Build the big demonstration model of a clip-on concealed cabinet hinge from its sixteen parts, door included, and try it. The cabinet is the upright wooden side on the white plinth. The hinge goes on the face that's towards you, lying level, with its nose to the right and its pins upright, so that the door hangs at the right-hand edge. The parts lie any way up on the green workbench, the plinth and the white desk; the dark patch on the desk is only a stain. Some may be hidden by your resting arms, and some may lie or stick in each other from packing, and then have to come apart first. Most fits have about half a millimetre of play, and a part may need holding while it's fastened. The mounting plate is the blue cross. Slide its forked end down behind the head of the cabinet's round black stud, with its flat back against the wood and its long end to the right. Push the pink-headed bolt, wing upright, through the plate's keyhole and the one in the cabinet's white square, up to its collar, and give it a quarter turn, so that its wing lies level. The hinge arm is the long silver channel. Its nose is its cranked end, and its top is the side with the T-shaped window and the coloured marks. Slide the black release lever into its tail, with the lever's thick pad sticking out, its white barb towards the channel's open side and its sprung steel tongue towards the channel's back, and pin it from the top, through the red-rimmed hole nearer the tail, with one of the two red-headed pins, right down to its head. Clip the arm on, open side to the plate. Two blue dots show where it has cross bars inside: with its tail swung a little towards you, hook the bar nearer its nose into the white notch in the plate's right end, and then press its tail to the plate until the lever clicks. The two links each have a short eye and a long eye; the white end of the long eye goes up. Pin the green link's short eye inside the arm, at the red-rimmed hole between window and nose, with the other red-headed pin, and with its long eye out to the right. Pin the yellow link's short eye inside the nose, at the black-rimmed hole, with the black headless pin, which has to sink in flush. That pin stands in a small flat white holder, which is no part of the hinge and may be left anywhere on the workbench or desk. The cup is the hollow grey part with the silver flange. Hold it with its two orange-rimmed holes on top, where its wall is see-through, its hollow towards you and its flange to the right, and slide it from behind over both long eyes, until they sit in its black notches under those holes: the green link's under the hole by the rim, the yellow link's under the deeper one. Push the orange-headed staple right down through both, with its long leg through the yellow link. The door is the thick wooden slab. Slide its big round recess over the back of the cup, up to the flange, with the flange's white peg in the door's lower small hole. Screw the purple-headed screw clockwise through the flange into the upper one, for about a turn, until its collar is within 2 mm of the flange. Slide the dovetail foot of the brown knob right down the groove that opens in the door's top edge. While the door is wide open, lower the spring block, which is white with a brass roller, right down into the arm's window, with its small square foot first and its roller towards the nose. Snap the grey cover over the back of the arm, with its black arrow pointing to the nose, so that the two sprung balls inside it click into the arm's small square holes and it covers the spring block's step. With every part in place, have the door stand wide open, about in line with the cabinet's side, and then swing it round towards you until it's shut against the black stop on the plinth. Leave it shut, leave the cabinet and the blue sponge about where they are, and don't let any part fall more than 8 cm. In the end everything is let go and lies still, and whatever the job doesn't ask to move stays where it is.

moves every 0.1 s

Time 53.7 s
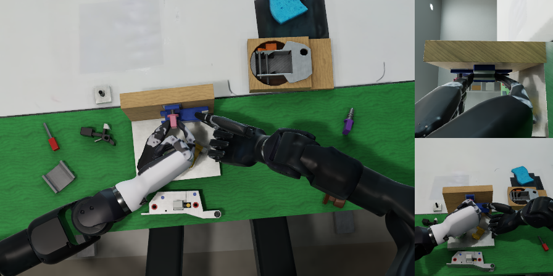C583 R498779297409499541500600502028e590748246 L486767291498526597600499502010e401753221

L499500507
L498500508
L498500508
L498500508
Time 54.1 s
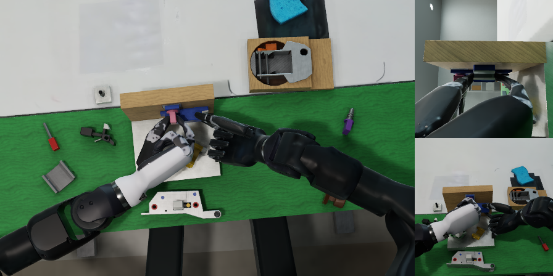C583 R498779297409499541500600502028e590748246 L486767293499526597600499502010e401752221

L498500509
L498500508
L500500500500500500495
L500500500
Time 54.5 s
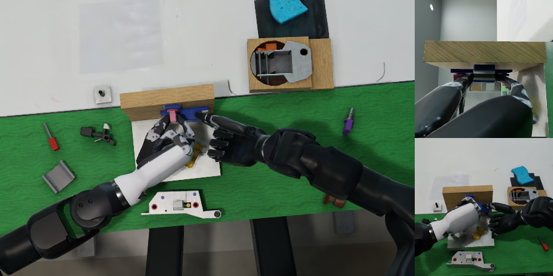C583 R498779297409499541499600501028e590748246 L486767293499526597600499501010e401752222

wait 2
L499499504501499496495
L497499506502498492495
L497500506501498501495
L498500505499499511495
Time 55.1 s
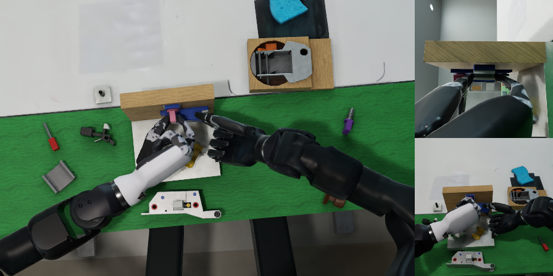C583 R498779297409499541499600501028e590748246 L486767293499526597600497501010e402754221

L498498505500499510495
L498497505501499504495
L498499505
L498499505
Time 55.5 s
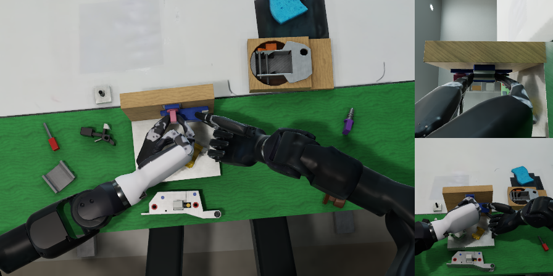C583 R498779297409499541499600501028e590748246 L486767293498526597600503501010e401750223

L498499505
L498499505
L498499505
L498499505
L498499505500499509495
L499499505499499517495
L499497505499499521495
L499496506499499521495
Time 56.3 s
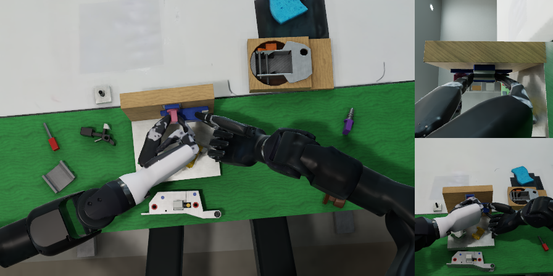C583 R498779297409499541499600501028e590748246 L486768293492527596597524501010e402743228

L499496506499499521495e509459526
L499496506499499521495e512456527
L499496506500500522495
L499496506500500522495
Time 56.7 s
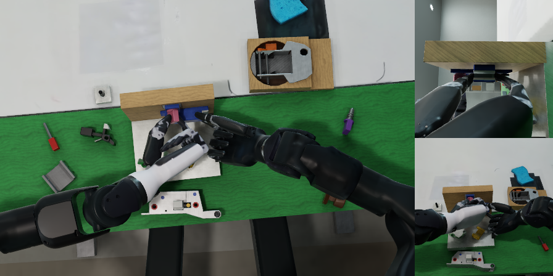C583 R498779297409499541499600501028e590748246 L486768293485528595587549500010e407729237

L500496506500500521495e525445526
L500496506500500522495
L500496506500501523495
L501495506500501523495e544442520
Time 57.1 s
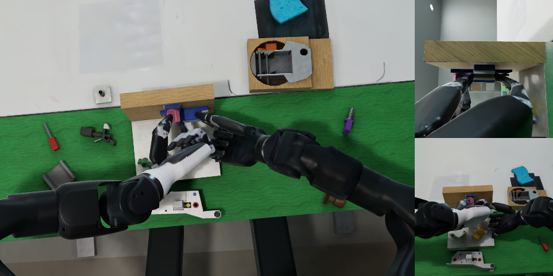C583 R498779297409499541499600501028e590748246 L486768293477525594570571498010e418710245

L501495506500501522495
L501495506501501522495
L502496506501501522495e557453509
L502496506500501522495e563455505
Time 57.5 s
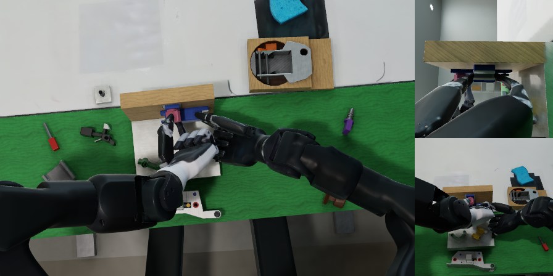C583 R498779297409499541499600501028e590748246 L486768293471521593548588495010e436692249

L502496506500501523495
L502496506500501522495
L502497506500501522495
L502497506500502522495e573476488
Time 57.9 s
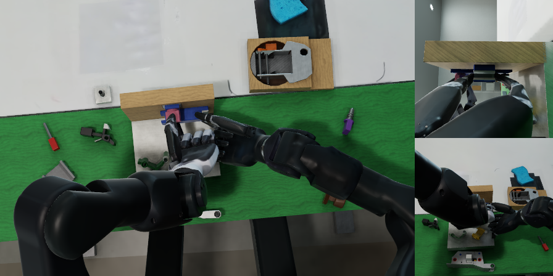C583 R498779297409499541499600501028e590748246 L485768293466515593521597492010e459681248

L503497506500502522495e576482484
L503497506500502522495
L503498506501502514495
L503498505502501506495e522501494
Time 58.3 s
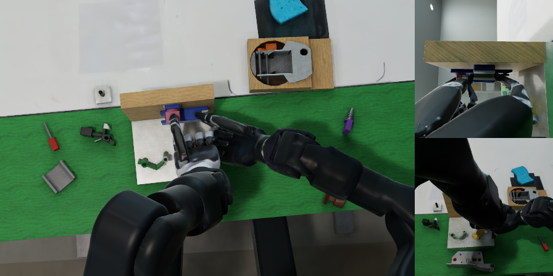C583 R498779297409499541499600501028e590748246 L485768293464509593498599490010e480677243

L503499505e509500497
L502499505
L502499505
L502499505
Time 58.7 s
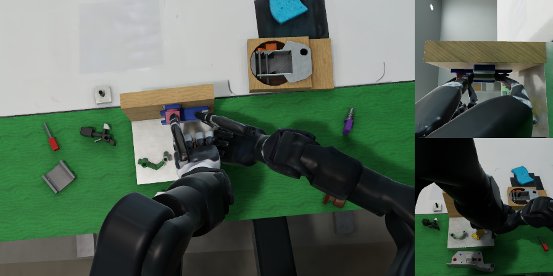C583 R498779297409499541499600501028e590748246 L485768293464508593497599490010e482676243

L502499505
L502499505
L502498503
L502497501
L502498502
L501498502e508497496
L501498502e508497496
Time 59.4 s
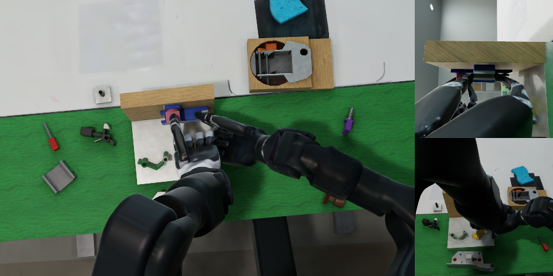C583 R498779297409499541499600501028e590748246 L485768293464508593498600490010e483676242

L501498502
L501499502
L502499502
L502498502
L501499502
L501499502
L501499502
L501499502
L501499502
L501499502
L502499501
L501499501
L501499501
L501499501
L501499501
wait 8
L499499500
hold
Le504498498
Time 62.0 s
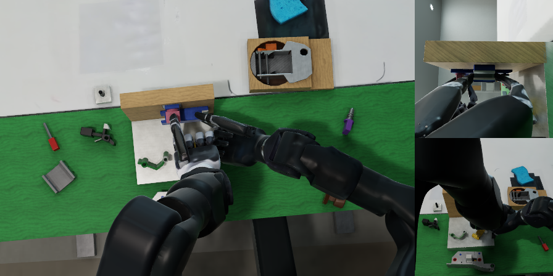C583 R498779297409499541499600501028e590748246 L485768293464508593498600490010e484676242

Le504499498
hold
hold
L500500500500501500520
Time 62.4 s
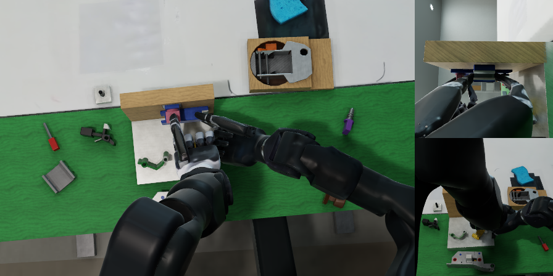C583 R498779297409499541499600501028e590748246 L485768293464508593498600491010e485676241

L500500500500501500520
L500500500500501500512
L498503496498499501505
L497504496
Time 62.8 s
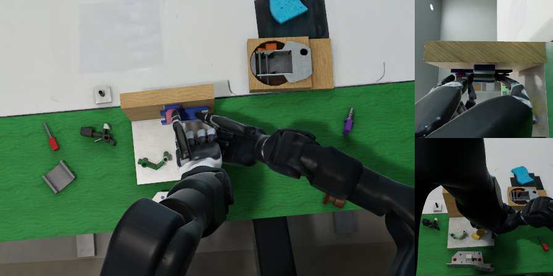C583 R498779297409499541499600501028e590748246 L486767295465506594499600493019e485675241

L497503496
L497504496
L497504496
L496504496
L497504496
L497504496
L497504496
L496504496
L496504496
L497504496
L497504496
L497504496
L498503497
L499502498
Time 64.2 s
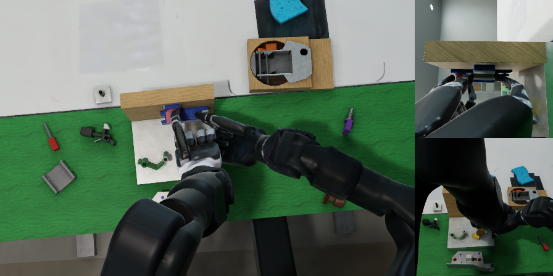C583 R498779297409499541499600501028e590748246 L486767295465507593498600492019e485675241

L499501498
L499501498
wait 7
L501501497
L502501495
L503501494
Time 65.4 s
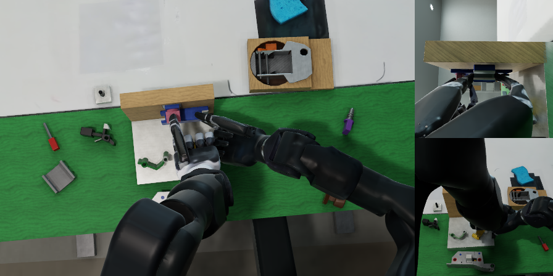C583 R498779297409499541499600501028e590748246 L485768293464508593498600491019e485675241

L504501494
L505501494
L505500495
L505500495
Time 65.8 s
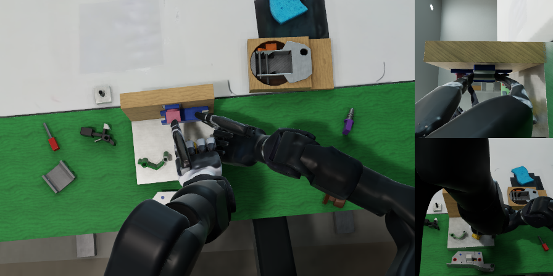C583 R498779297409499541499600501028e590748246 L486768290464508593497599490019e486675240

L505500494e509498495
L505500494e508498495
L505499495
L504499495
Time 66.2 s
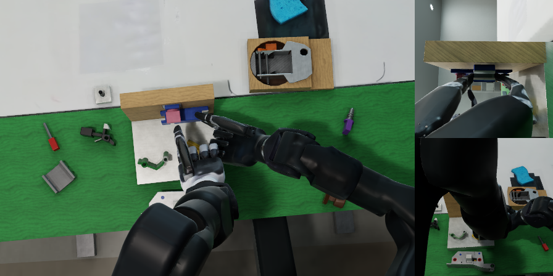C583 R498779297409499541499600501028e590748246 L487769288464508593498599490019e489675239

L504500495
L504500497
L503499500
L502499501
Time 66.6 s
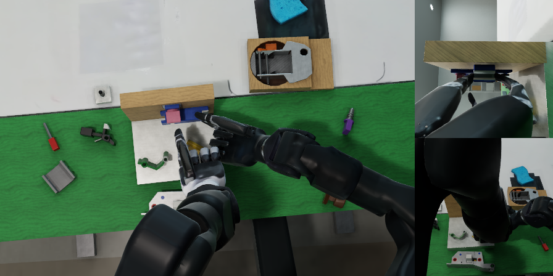C583 R498779297409499541499600501028e590748246 L488769286464508593497600490019e489675239

L502499501
L502499501
L502499501
L502499501
L502499501
hold
R499500500500500500521
R499500500500500500521
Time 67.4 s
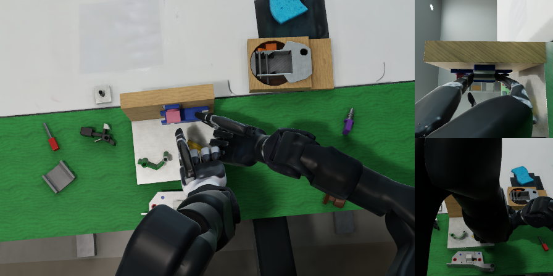C583 R498779297409499541499600501032e590748246 L488769286464508593498600491019e489675239

R500500500500500500516
hold
hold
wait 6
R501500497
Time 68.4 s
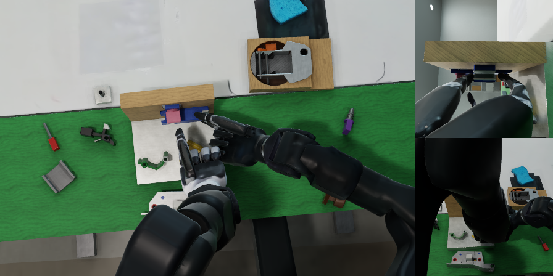C583 R498779297409499541499600501038e590748246 L488769286464508593498600491019e489675239

R503500495
R505501495
R507501496
R508501495
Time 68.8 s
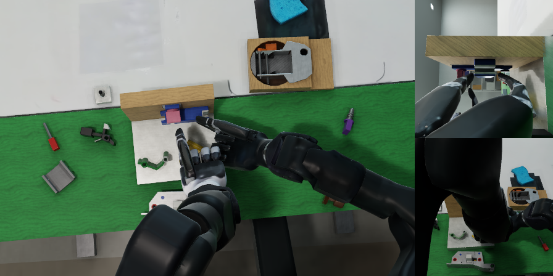C583 R499779294409499541499600501038e592748246 L488769286464508593498600491019e489675239

R507501496
R507501496
R508501496
R507501496
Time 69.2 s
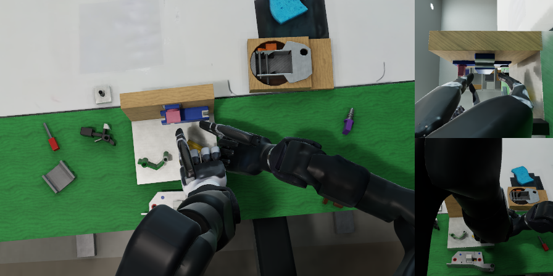C583 R500779292409499541499600501038e594748244 L488769286464508593498600491019e489675239

R506501499
R504501500
R502500501
hold
R502500501
hold
R501500501
R501500502
R501500502
R501499502
R501499501
R515496497504502499500
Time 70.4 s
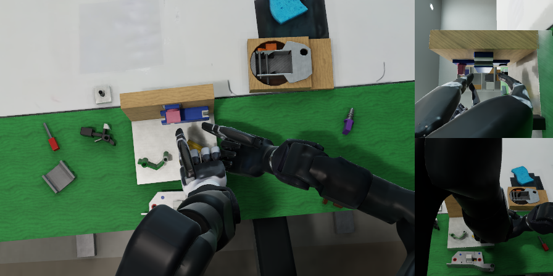C583 R502779291409499541499600502038e596748244 L488769286464508593498600491019e489675239

R529492493507504497500
R526495494504503497500
R529492498505504497500
R533486501509505498500
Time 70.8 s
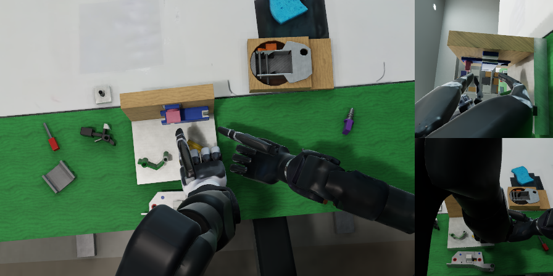C583 R510776289410498544503599510038e603747240 L488769286464508593498600491019e489675239

R538482500511506497500
R548480501512507496500
R554474501515508496500
R559473502516508495500
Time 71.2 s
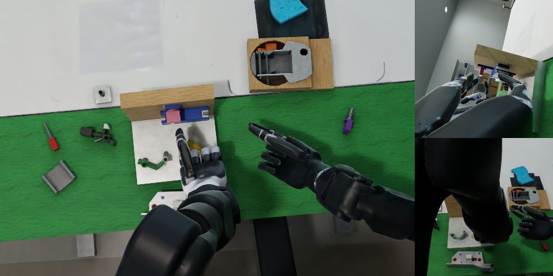C583 R525767289414492550508596528038e615742233 L488769286464508593498600491019e489675239

R559473501516507495500
R560473501516507494500
R560472502516506493500
R554477501513505492500e531481465
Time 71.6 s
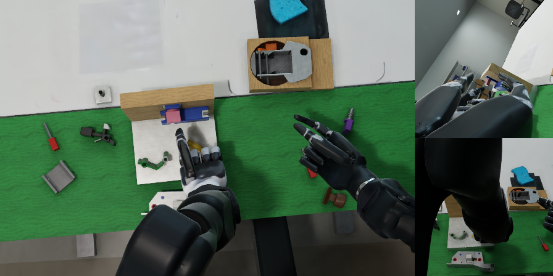C583 R544754290417485553515586548038e628734222 L488769286464508593498600491019e489675239

R548481500511504492500e525484468
R539490497508502492500
R527498496504501494500
R523494499505501495500
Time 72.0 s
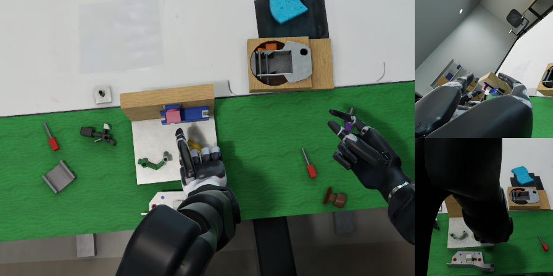C583 R557749290417485554523579557038e635729214 L488769286464508593498600491019e489675239

R520492499505500495500
R520493499504500495500
R518493500503500495500
R515495500503500496500
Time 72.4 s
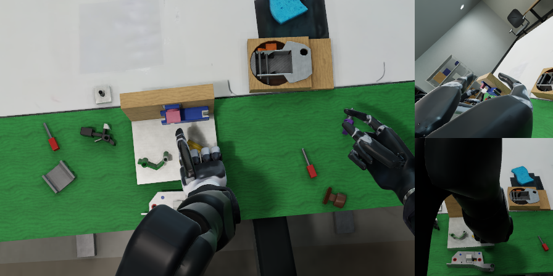C583 R562747290416487552526575561038e638725210 L488769286464508593498600491020e489675239

R512495500503500497500
R510496500502500497500
R509496500502500497500
R508495500502500497500
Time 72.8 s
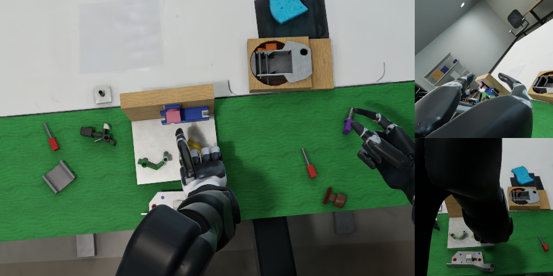C583 R565745290416488552528573563038e639722208 L488769286464508593498600491020e489675239

R508496500502500498500
R506497500
R504499500
hold
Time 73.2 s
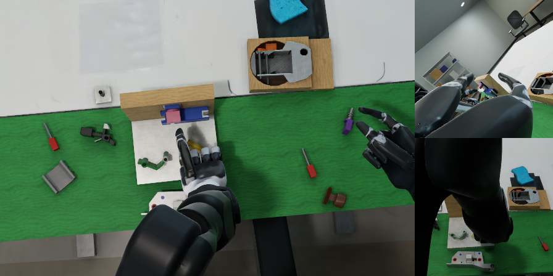C583 R567745290416488552529572563038e639721207 L488769286464508593498600491020e489675239

hold
hold
L502502494497500497523
L504505488494499494523
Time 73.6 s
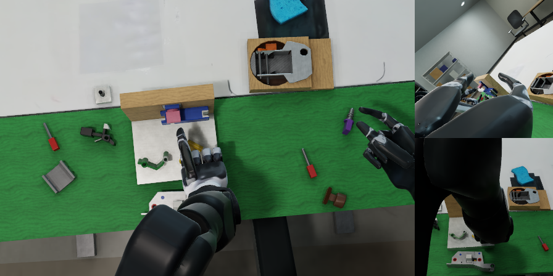C583 R567744289415488552529572564038e640721207 L489769285465510593500599489033e488675239

L503506486490498489513
L501506488487497486500
L501504491487497485500
L501503491487497485500
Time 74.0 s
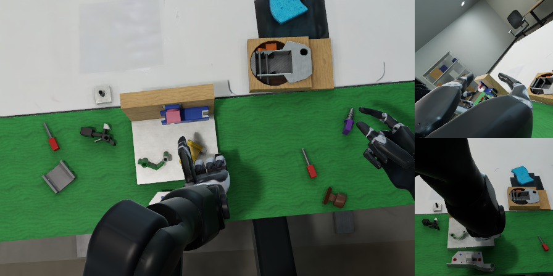C583 R567744289415488552529571564038e640721207 L491771281466531589517595473038e478671241

L502502490487498484500
L502500490488498483500
L502498490488499483500
L502498489488500483500
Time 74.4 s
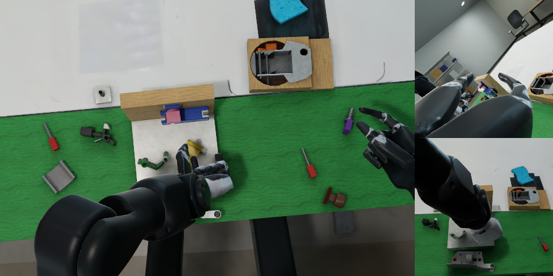C583 R567744289415488552529571564038e640721207 L493771277475552582537583458038e464669242

L500496490489500482500
L499495489490500482500
L497495489491500482500
L496495489492501481500
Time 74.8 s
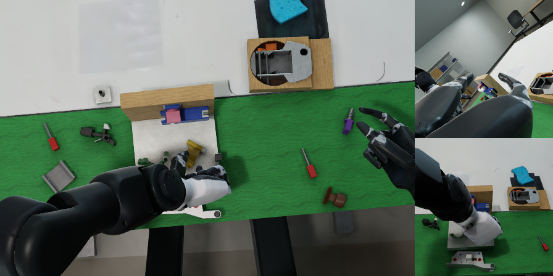C583 R567744289415488552529571564038e640721207 L494768273491566575554566448038e447670242

L492497488493501481500
L489498488493500480500
L485504487495500480500e437531494
L483509486498499480500e435539492
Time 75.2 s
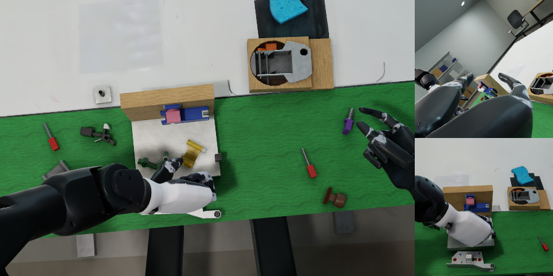C583 R567744289415488552529571564038e640721207 L491767269512569572567548443038e428678241

L482519481499496480500
L482526478501495480500
L486532475503492482500
L489535473502489484500e454571484
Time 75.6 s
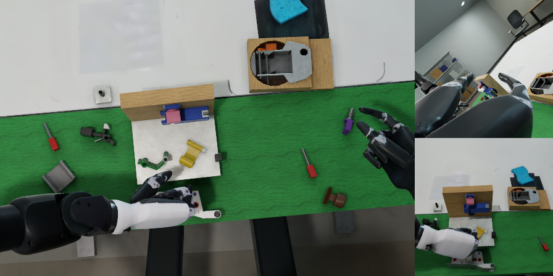C583 R567744289415488552529571564038e640721207 L487773263525558578580533450039e410695238

L494526478499492490500e465556485
L497523479498490490500
L501518483501489489500
L502517482499492491500e483546485
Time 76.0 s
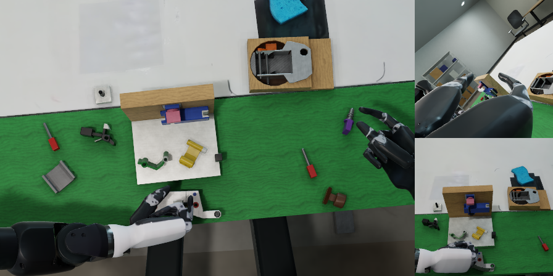C583 R567744289415488552529571564038e640721207 L487780258523552582589523461039e401714233

L502515481498491492500e483549480
L502510485499489490500
L502511484498491491500
L501509485498491492500e490540479
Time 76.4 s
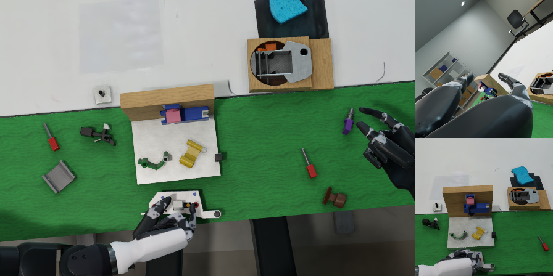C583 R567744289415488552529571564038e640721207 L487782254517548586595513473039e396729227

L501506487498490492500e490541475
L500506486497489492500
L498507487497488492500
L498505487497489492500e495538472
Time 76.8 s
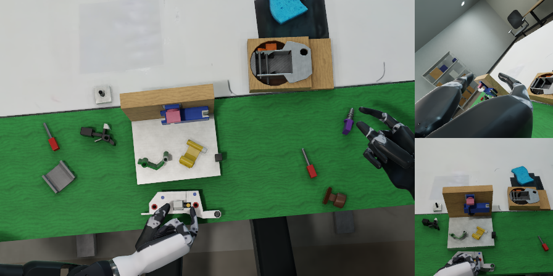C583 R567744289415488552529571564038e640721207 L487783251509547588599503488039e394741220

L499504487496490492500e496538469
L498505490497493495500
L499505493498498498500
L500503497
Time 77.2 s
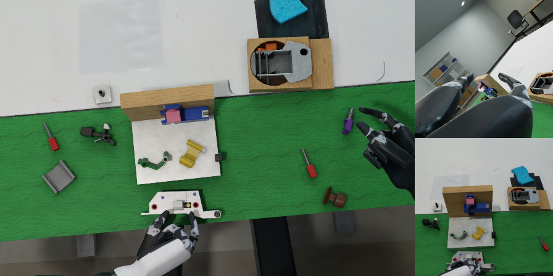C583 R567744289415488552529571564038e640721207 L487784249505549587600497495039e393750213

hold
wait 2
L500504502
L500508506
L499511509
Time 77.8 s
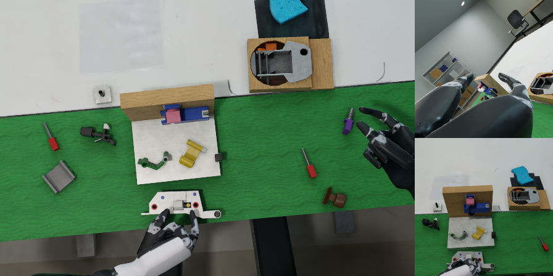C583 R567744289415488552529571564038e640721207 L487785250506549587600497495039e393750213

L500510508e500514488
L500508506e500516485
L499507502
L499508502
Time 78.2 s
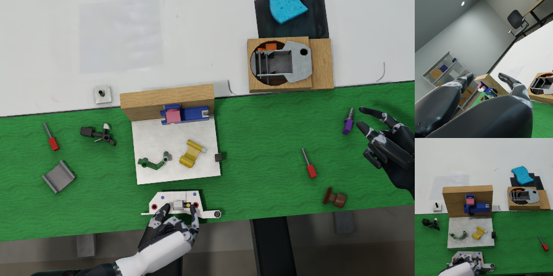C583 R567744289415488552529571564038e640721207 L487787252506548587600497495039e394754210

L500507503
L500508505e501511491
L500506505e501512489
L499506502
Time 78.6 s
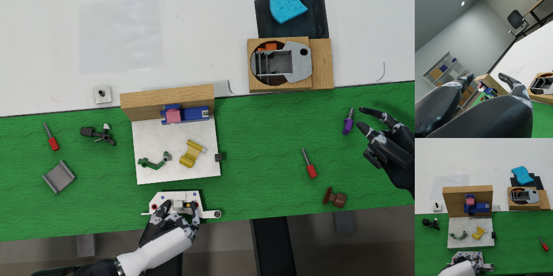C583 R567744289415488552529571564038e640721207 L487789254506548588600497495039e394756208

L499504500
L500503499
L500502499
L500502499
L500502499
L500502499
hold
L499502499
L499502499
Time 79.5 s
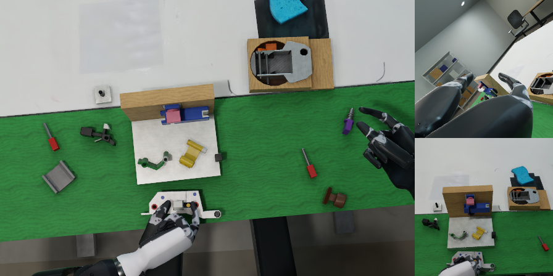C583 R567744289415488552529571564038e640721207 L487790254506549587600497495039e394757207

L499502499
Le500503496
hold
hold
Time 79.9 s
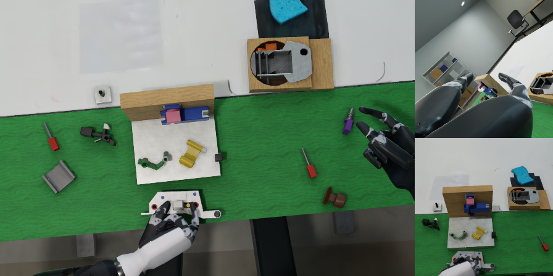C583 R567744289415488552529571564038e640721207 L487790253506549587600497495039e394758206

hold
L500500500500500500460
L500500501500500500460
L500500501500500500483
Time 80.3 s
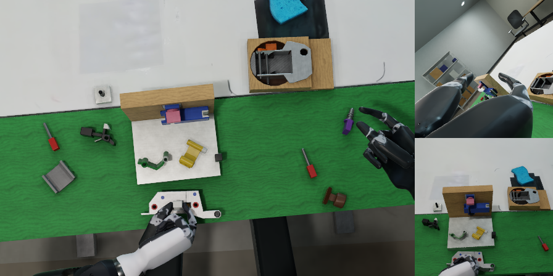C583 R567744289415488552529571564038e640721207 L487790253506549587600497495016e394758206

L500500501500500500488
L500500500500500500488
L500500501500500500488
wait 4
L500494500
L500489500
L500484500
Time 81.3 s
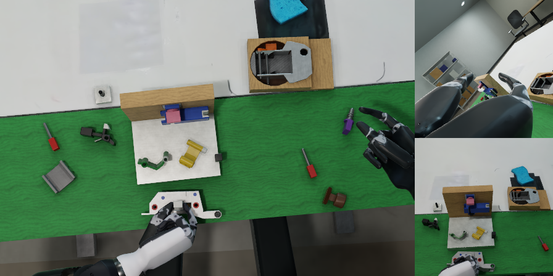C583 R567744289415488552529571564039e640721207 L487789253506550586600497495016e394757207

L501480500
L500480500e497496500
L500481500e497496499
L500481500
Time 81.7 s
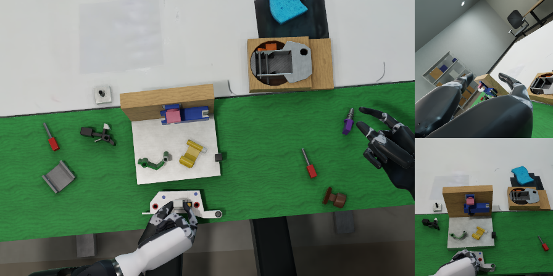C583 R567744289415488552529571564039e640721207 L487783253506550587600497495016e393755207

L500482499
L500487500
L500492500
L499497500
